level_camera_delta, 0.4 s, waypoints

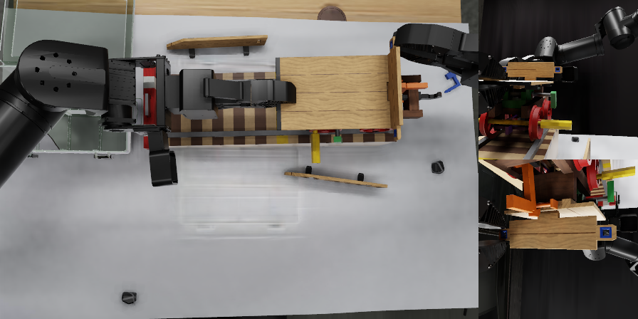R 265 512 192, -96 11 25, -12 -99 0, 13. L 117 557 127, 99 -12 1, 12 99 1, 4. Camera 699, 9 99 7, 100 -9 0

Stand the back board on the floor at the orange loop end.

R501505502500500500487 L500500500500500500496
